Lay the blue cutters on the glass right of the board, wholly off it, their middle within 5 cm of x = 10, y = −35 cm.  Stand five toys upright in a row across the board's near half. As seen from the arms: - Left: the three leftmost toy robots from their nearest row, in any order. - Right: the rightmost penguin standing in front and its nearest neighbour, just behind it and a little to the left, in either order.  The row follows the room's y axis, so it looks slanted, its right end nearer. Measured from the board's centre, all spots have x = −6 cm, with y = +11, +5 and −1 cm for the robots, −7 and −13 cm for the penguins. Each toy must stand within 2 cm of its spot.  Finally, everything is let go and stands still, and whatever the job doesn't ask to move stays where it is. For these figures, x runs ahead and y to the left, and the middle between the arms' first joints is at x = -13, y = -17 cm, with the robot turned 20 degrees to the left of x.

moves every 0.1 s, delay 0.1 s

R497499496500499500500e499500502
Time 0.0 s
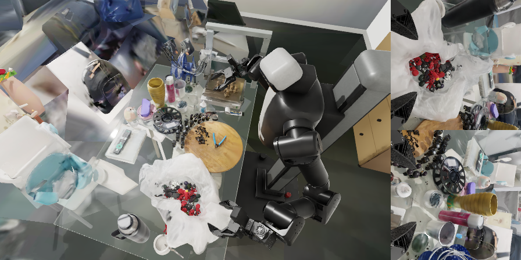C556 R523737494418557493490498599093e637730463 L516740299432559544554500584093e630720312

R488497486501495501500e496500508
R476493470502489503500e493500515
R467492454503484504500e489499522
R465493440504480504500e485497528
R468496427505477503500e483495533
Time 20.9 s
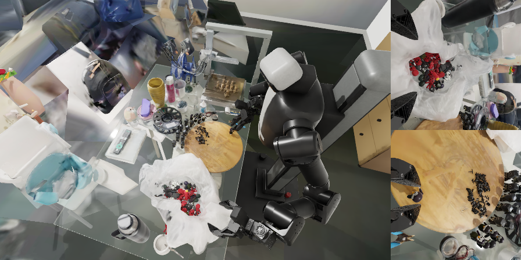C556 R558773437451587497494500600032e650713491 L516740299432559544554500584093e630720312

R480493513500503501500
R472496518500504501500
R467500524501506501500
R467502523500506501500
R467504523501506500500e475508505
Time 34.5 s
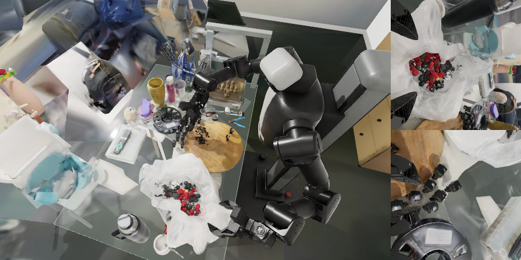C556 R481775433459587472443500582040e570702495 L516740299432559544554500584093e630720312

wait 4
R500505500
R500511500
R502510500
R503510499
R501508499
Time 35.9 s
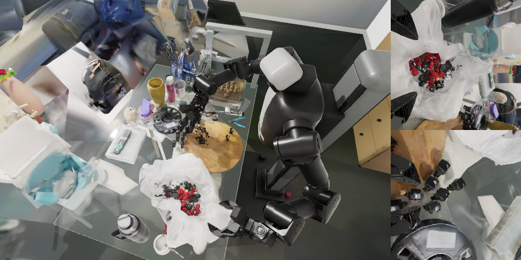C556 R481782433458586472443499582040e571704494 L516740299432559544554500584093e630720312

R501506500
R501504499
R501502499
hold
hold
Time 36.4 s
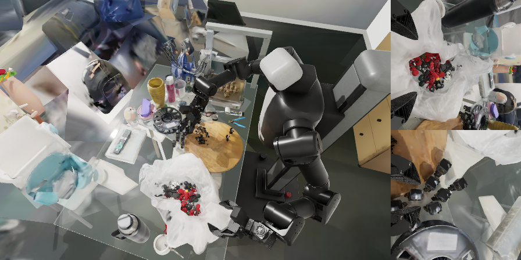C556 R481783433458586472443500582040e571704494 L516740299432559544554500584093e630720312

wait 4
R500500500500500500472
R500500500500500500472
R500500500500500500479
R500500500500500500489
R500500500500500500489
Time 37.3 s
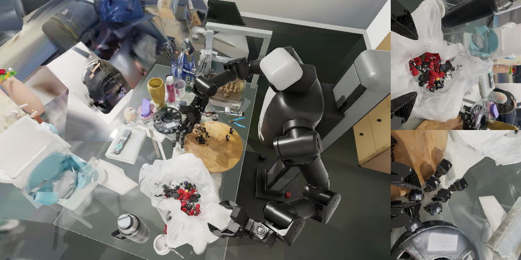C556 R481783433458586472443500582023e571704494 L516740299432559544554500584093e630720312

R500500500500500500489
R499496501
R498492501
R497481501
R496472502
R498472501
R503476500
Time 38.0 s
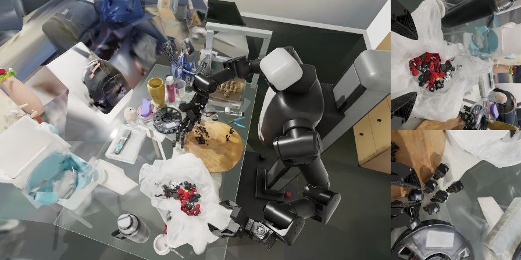C556 R481775432459587472443500582023e570703495 L516740299432559544554500584093e630720312

R512482496499498500490
R517485494499497500490
R526492492500495500490
R531495488500493500490
R531498490500494500490
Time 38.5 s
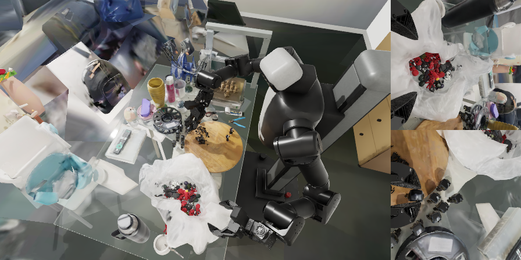C556 R492769428461587468437500578023e574702498 L516740299432559544554500584093e630720312

R530499490500494500490
R533500489500492500490e510495512
R535500488500491500490e510493513
R523501494501495500490
R522500492500495500490
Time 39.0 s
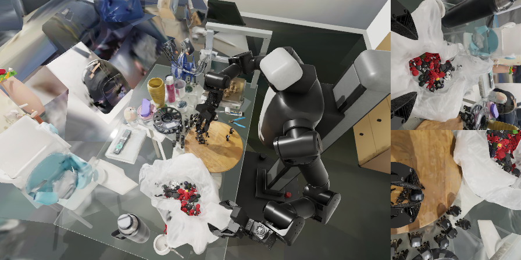C556 R507769422465586464428500570023e579701503 L516740299432559544554500584093e630720312

R529501490500493500490
R535501488500491500490
R523501492500494500490
R523501492500494500490
R529500490500493500490e504495506
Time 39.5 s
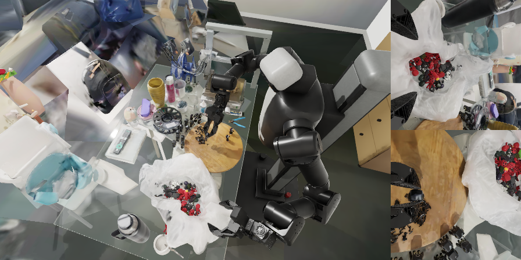C556 R520769417469586460420500561023e582701506 L516740299432559544554500584093e630720312

R537501487500492499490e505496506
R523501493501495500490
R522502493501495500490
R528504491500494500490
R530505490500494499490
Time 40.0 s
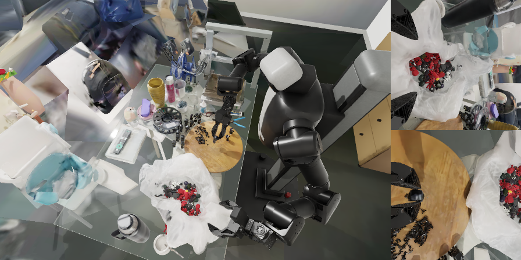C556 R534770411474586457414499551023e585701507 L516740299432559544554500584093e630720312

R524508493500495499490
R516510495500496500490
R514510497
R509510499
R504510500
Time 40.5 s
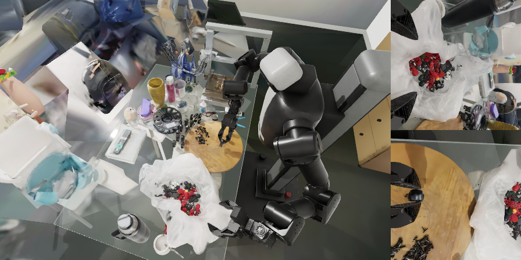C556 R542774408476586455411500546023e587702507 L516740299432559544554500584093e630720312

R503510501501499499490
R502509501
R501506500
R501505500
R501506500
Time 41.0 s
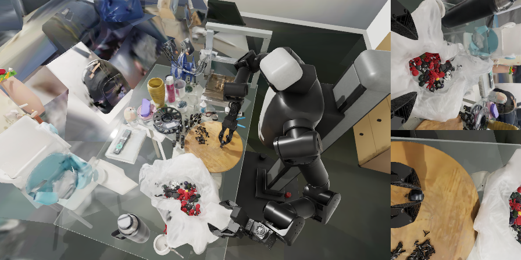C556 R543778408477587456411500545023e588703507 L516740299432559544554500584093e630720312

R502507500
R502504500
R501502500
hold
hold
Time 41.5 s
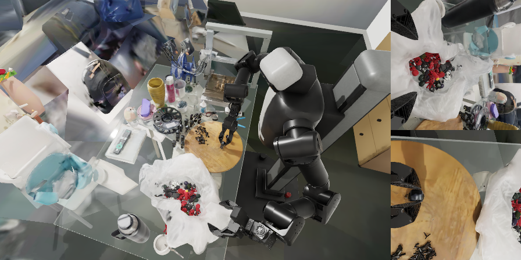C556 R543780408478587456411500545023e588703507 L516740299432559544554500584093e630720312

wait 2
R500500500500500500518
R500500500500500500518
R500500500500500500514
R500500500500500500506
hold
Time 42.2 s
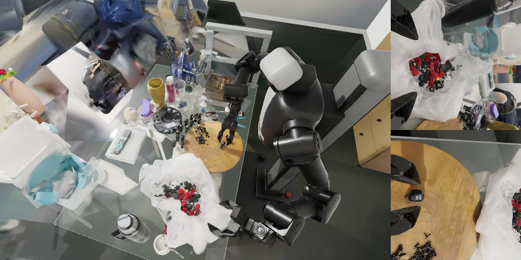C556 R543780408478587456411500545039e588703507 L516740299432559544554500584093e630720312

hold
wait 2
R500489500
R500479500
R494475500
R493479500499499502500
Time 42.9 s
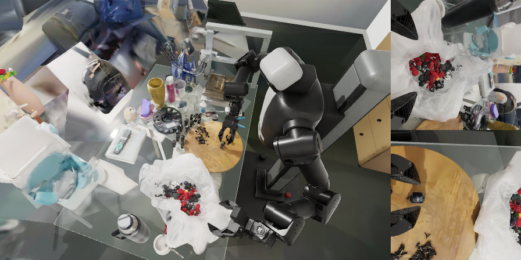C556 R544774408479587456411501545040e587702507 L516740299432559544554500584093e630720312

R491485500
R490489502
R478493503500498500500
R467495502500497500500
R460499504501497501500
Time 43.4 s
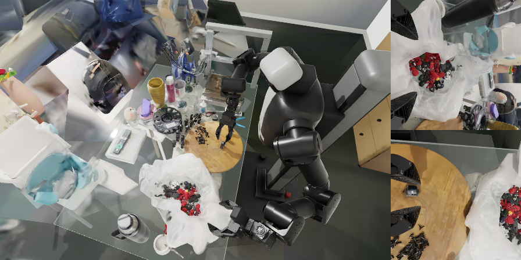C556 R535769408480586454409501542040e582699506 L516740299432559544554500584093e630720312

R463502503501496501500
R464503504501496501500
R464504503500496501500
R463504504500496500500
R465505505501496500500
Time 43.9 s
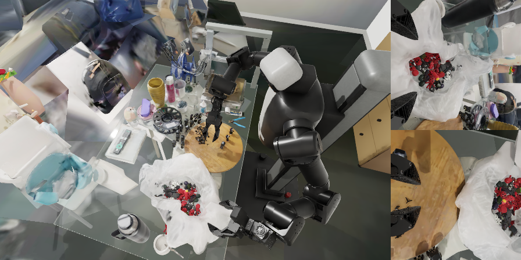C556 R517771409484586452406501534040e572694503 L516740299432559544554500584093e630720312

R463504504501496501500
R464505503501496500500
R464504504501496500500
R464504504501496500500
R463505505501496500500
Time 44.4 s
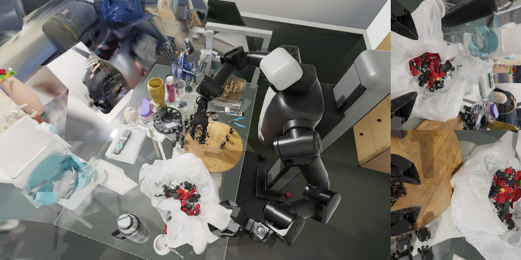C556 R499772410487586451403501526040e563691497 L516740299432559544554500584093e630720312

R466504504501497501500
R478503504
R483502503500499500500
R483502502
R482502503501499500500
